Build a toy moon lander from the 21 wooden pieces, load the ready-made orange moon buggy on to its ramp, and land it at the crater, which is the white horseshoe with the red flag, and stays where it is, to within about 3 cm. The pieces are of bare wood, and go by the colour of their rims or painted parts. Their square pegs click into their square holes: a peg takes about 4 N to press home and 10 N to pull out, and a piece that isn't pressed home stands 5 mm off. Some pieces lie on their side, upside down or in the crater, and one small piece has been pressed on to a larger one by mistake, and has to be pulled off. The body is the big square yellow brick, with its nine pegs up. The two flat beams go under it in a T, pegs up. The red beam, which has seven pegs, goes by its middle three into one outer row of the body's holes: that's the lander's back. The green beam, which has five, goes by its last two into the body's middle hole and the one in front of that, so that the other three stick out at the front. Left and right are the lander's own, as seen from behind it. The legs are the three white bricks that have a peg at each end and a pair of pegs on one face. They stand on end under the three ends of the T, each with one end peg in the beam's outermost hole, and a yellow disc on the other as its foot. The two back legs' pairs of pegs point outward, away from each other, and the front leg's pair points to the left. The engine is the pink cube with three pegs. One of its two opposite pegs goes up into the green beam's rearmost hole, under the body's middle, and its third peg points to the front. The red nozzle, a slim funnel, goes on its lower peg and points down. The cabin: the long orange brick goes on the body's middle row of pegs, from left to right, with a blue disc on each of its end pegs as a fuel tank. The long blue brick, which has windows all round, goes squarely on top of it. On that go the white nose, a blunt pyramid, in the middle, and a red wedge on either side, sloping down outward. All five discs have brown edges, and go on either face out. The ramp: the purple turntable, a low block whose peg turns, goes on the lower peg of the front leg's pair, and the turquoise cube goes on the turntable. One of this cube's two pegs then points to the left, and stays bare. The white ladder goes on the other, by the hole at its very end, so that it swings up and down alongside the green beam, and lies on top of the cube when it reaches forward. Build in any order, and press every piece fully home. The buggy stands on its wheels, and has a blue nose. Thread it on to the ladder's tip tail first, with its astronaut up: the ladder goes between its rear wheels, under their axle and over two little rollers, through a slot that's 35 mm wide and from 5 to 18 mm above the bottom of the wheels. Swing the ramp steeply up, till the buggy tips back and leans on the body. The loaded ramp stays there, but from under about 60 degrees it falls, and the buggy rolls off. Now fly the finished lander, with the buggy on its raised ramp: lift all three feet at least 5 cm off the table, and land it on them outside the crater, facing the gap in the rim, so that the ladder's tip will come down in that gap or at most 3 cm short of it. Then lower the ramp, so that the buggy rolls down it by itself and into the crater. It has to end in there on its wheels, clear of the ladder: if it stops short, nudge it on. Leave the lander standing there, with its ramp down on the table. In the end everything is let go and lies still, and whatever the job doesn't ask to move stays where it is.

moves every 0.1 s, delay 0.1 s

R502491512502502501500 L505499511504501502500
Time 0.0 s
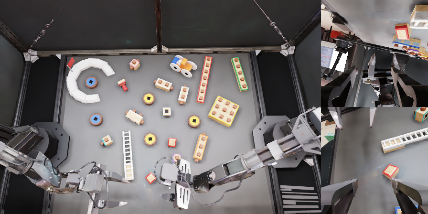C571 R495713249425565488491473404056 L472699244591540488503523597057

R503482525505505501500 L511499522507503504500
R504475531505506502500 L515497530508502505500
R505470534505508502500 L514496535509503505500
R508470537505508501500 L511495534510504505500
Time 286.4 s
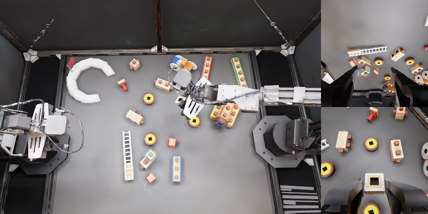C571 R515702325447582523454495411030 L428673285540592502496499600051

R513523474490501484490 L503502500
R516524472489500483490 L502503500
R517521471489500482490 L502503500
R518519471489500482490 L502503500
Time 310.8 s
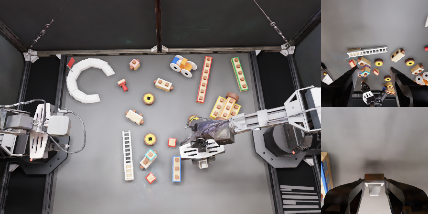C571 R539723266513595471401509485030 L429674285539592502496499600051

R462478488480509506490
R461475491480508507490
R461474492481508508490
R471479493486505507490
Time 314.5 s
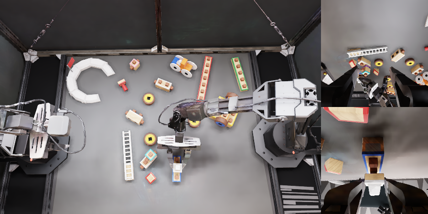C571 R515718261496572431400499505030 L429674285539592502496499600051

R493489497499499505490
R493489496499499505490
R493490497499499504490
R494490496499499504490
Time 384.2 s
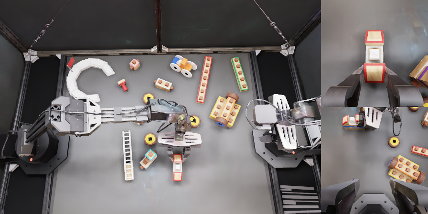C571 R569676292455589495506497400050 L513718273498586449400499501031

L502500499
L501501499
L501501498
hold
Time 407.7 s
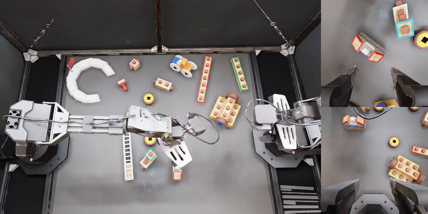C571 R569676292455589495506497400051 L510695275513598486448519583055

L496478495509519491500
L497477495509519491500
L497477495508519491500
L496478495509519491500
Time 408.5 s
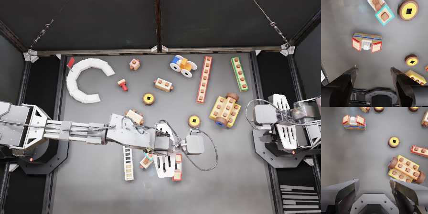C571 R569676292455589495506497400051 L507684273527596499492503600055

L498485496506512494500
L499490496502506496500
L499493498
L500494498
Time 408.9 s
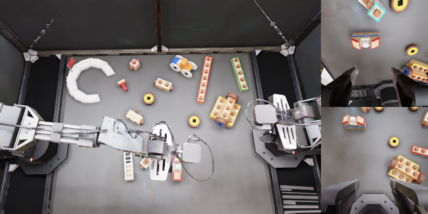C571 R569676292455589495506497400051 L506681272531595502505496600055

L501494497
L500494498
L500493498
L500494497
L500493498
L500494498
L500494498
L500494496
L500493498
L500495497
L501493498
L500494498
L500494497
L500495497
L500495498
L499494497
L500494498
L500494496
L500493497
L499490497504507497500
L497487497508513495500
L495490496510517496500
L494494495510518497500
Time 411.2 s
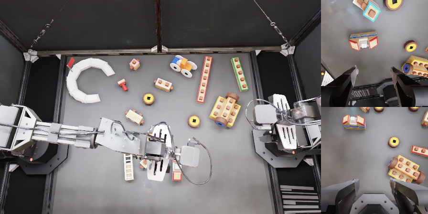C571 R569676292455589495506497400051 L506680272533594505514490598055

L494500495511519498500
L493506497511518500500
L493509496511518501500
L493510496511518502500
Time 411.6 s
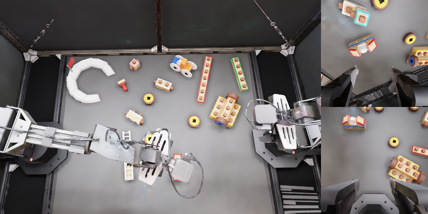C571 R569676292455589495506497400051 L504682271534594510536477591055

L492510496511519502500
L493510496511519502500
L492512497511518502500
L492511496511518502500
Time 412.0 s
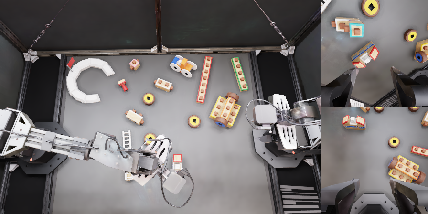C571 R569676292455589495506497400051 L501687271532593515554469578055

L492509495510519503500
L493509496510519503500
L493509497510518503500
L492510497510518503500
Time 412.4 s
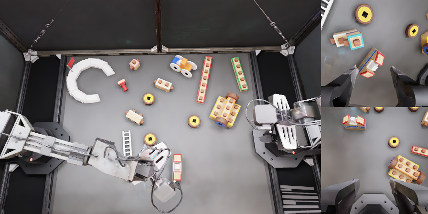C571 R569676292455589495506497400051 L498693270531593521573462557055

L492509496510519503500
L493509495510519503500
L493509496510519503500
L492510495509519504500
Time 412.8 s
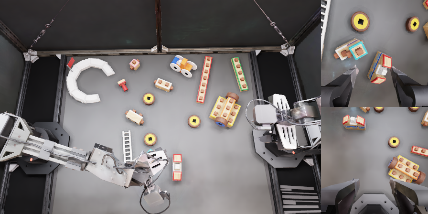C571 R569676292455589495506497400051 L496697270531592525584461537055

L492508497509518504500
L492508496510518504500
L492508495509518504500
L492508496509519504500
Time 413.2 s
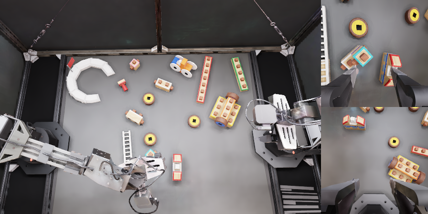C571 R569676292455589495506497400051 L492702269532590530593464509055

L492508496509519504500
L492509495509519505500
L492509495510519505500
L492509496509518505500
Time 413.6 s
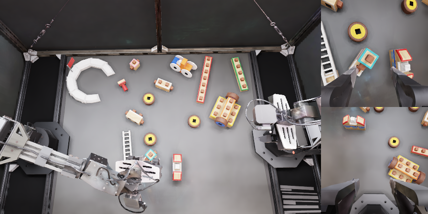C571 R569676292455589495506497400051 L489705269533589532594471484055

L491510496509518505500
L491509496509519505500
L490509496509519506500
L491508496509518506500
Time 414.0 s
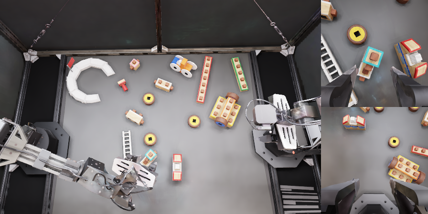C571 R569676292455589495506497400051 L486709268534587535590481460055

L490510497509518506500
L491509496509518506500
L494511499507513504500
L497511501504508503500
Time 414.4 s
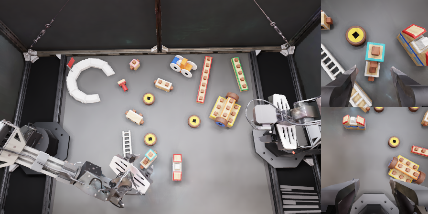C571 R569676292455589495506497400051 L483713268535586537580493441055

L499512502502504502500
L499512503502503502500
L498512504502502503500
L499512504502502503500
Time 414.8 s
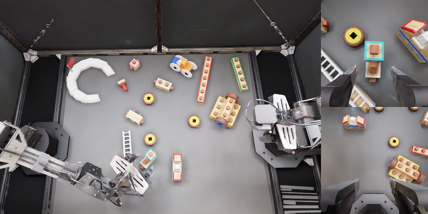C571 R569676292455589495506497400051 L483715268536585537576496436055

L498513506502502503500
L499511506
L498509505
L498506504
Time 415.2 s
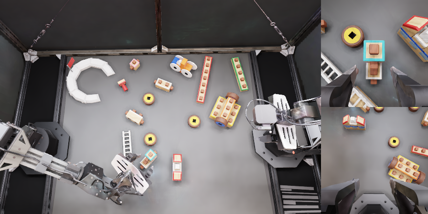C571 R569676292455589495506497400051 L484717268536585538575498434055

L498504503
L498505503
L499504503
L498505503
L499504503
L498504503
L498505503
L498503503
L498505503
L498504503
L498504503
L498504503
L499503503
L500510505
L502517507
L503521509
L502519509
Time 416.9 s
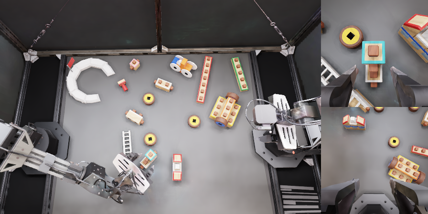C571 R569676292455589495506497400051 L484720269536585538574498433055

L501517507
L500512506
L499511506
L499511506
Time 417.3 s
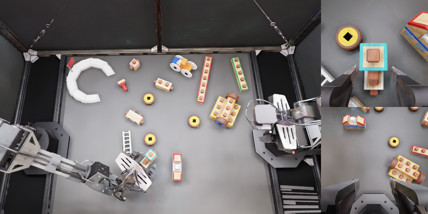C571 R569676292455589495506497400051 L486724271536585538574498433055

L500512506
L499512506
L498512506
L499509505
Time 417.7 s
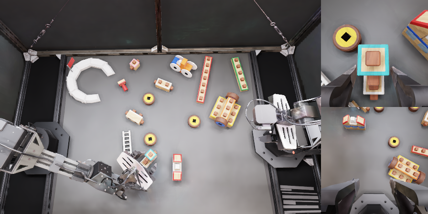C571 R569676292455589495506497400051 L486727271536585538574498433055

L498506504
L497505504
L498504503
L497504504
L497505504
L497504503
L498504503
L498504505
L498504504
L497504504
L497504502
L497504503
L497504504
L498504503
L498503503
L498503502
L498503503
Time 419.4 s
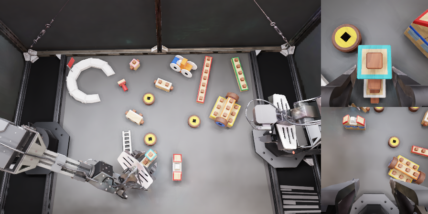C571 R569676292455589495506497400051 L486728272535585538574499433055

L497502503
L497503503
L498502502
L499502502
L499502503
L498502502
L499502502
L498502502
L499502501
L499502502
L499502502
L499502501
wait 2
L499502502
L499502501
hold
L500501501499500500460
L500499500499500500460
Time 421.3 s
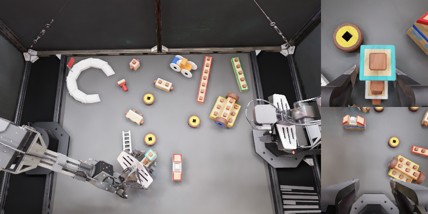C571 R569676292455589495506497400051 L486729273535586538575499434049

L500499500499500500460
L500499500500500500470
L500499500500500500470
L499499501500500501470
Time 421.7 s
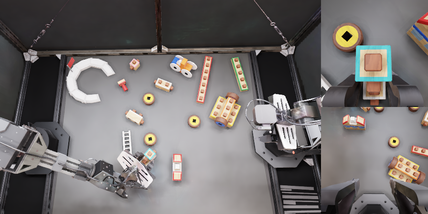C571 R569676292455589495506497400051 L486729273535586538575499434031

hold
hold
L501498499
hold
L502488499499498498490
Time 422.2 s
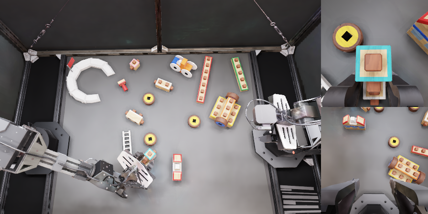C571 R569676292455589495506497400051 L486729273535586538575499433031

L505477498498497497490
L506479500497493496490
L507486504497489495490
L507488506498485493490
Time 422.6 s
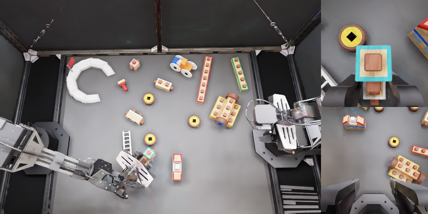C571 R569676292455589495506497400051 L485726273533586538577498437031

L508488505498484491490
L507489505498484491490
L506491505498484492490
L506491505498483492490
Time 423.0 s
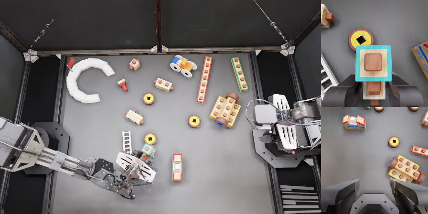C571 R569676292455589495506497400051 L486724276532585543589489456031

L506491506498482491490
L506491506498482490490
L505491505498482490490
L506490505498482490490
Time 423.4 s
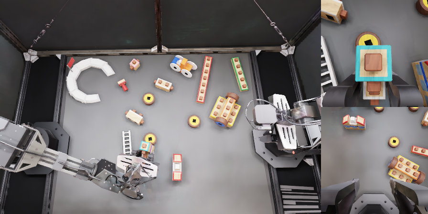C571 R569676292455589495506497400051 L486722278529583547595481475031

L506490505498482490490
L506490505498482489490
L506490506498481489490
L505491505499482489490
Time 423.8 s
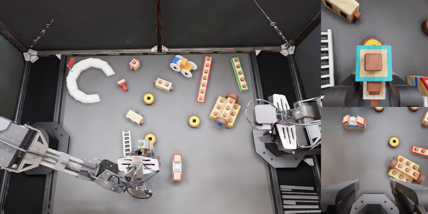C571 R569676292455589495506497400051 L487720280526581552595469501031

L507489504499482488490
L505491504499483488490
L506490504499483488490
L507489503499483488490
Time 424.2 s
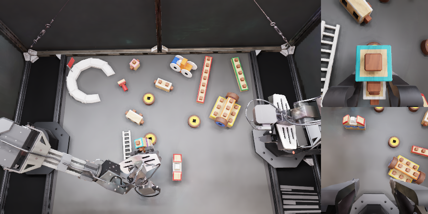C571 R569676292455589495506497400051 L487719282523579557587457523031

L506489504499482488490
L505490505499482487490
L506489504499483487490
L506488503500483487490
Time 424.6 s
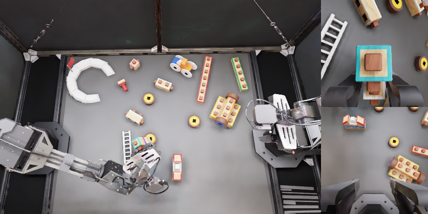C571 R569676292455589495506497400051 L487717284520577561574447542031

L506490504500483487490
L506489504500483486490
L506489503500484486490
L506488503500484486490
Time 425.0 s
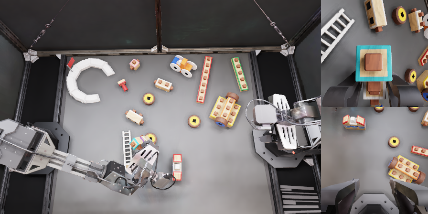C571 R569676292455589495506497400051 L487715286517574565554438557031

L506488503500484486490
L505489504500483486490
L506489503500483485490
L505491502501490490490
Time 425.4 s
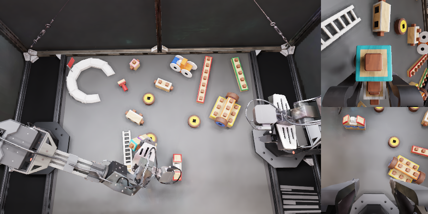C571 R569676292455589495506497400051 L487713288513572568531432566031

L506491500501496494490
L506494500501499497490
L506493499501500497490
L506494499
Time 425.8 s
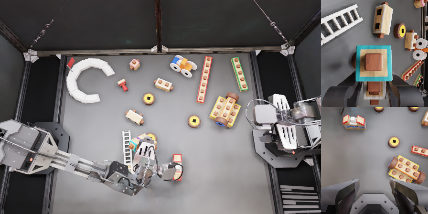C571 R569676292455589495506497400051 L487713288512571570524430567031

L505494499
L506493498
L505494499
L505494499
L506493498
L506494499
L505494499
L506494498
L505494498
L506493498
L505495498
L506493498
L506494498
L507494497
L505494499
L505494499
L506494497
L505494498
L505492499500494493490
L506491501500488488490
L505489503501485485490
L506488503501484484490
L506487502501484485490
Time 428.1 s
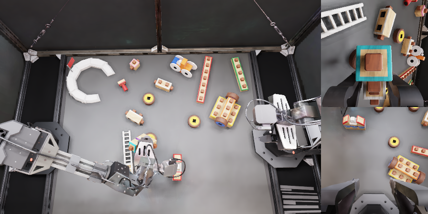C571 R569676292455589495506497400051 L487711289510569571506428569031

L506488503501484485490
L505487504502484484490
L506489504502485484490
L506488503502485484490
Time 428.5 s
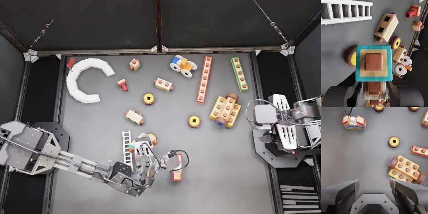C571 R569676292455589495506497400051 L487709290506567574480428567031

L506487503502485484490
L505488503503485484490
L506487503503485484490
L505488503503485484490
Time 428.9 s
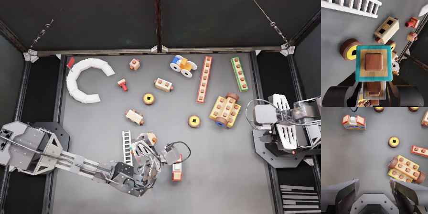C571 R569676292455589495506497400051 L487708291503565576458432560031

L506487503503485483490
L505488503503486483490
L506487503503486483490
L506486502503486483490
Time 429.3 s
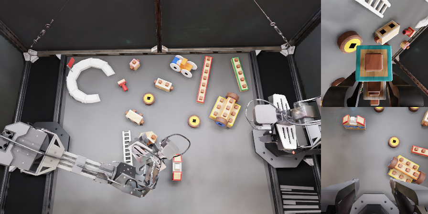C571 R569676292455589495506497400051 L487706292499562578436439548031

L506487503503486483490
L505487503504486483490
L505486503504486483490
L505486503504486483490
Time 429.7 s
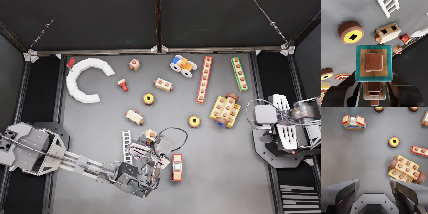C571 R569676292455589495506497400051 L487703293495560580417453530031

L505486503504486483490
L505486504505487483490
L505487503505487483490
L505486503505487483490
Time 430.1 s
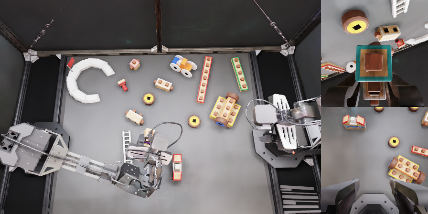C571 R569676292455589495506497400051 L486701294492557582406469512031

L504488502505487483490
L504488504505487483490
L505490503505488483490
L503499504505490486490
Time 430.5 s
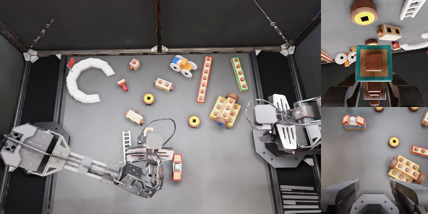C571 R569676292455589495506497400051 L486699295488554583401487495031

L502507503505491488490
L501513503503495493490
L501513501502498496490
L501512501
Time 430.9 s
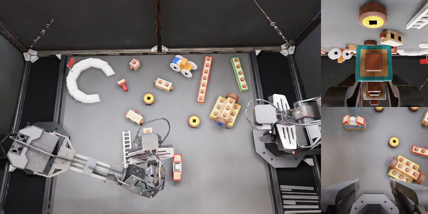C571 R569676292455589495506497400051 L486703295486553584401499485031

L501510500
L501508500
L501506500
L500505501
